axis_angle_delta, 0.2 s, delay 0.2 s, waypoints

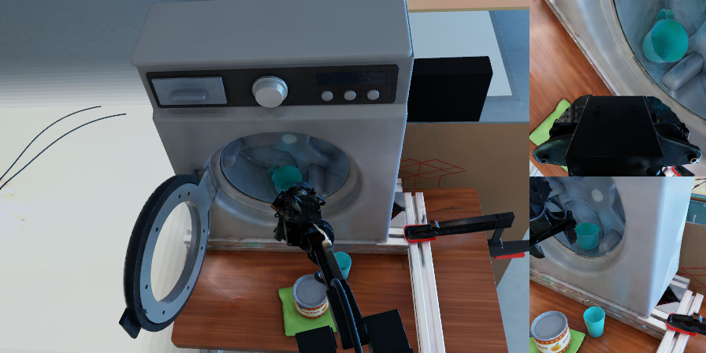R 273 92 186, 44 21 -87, 79 -56 27, 49. Camera -201 -3 925, 60 16 -78, 11 -99 -12

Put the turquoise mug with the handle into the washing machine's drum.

position: -1.0 -0.4 0.0; rotation: -0.03 -0.99 0.12 0.4; gripper: 5.0
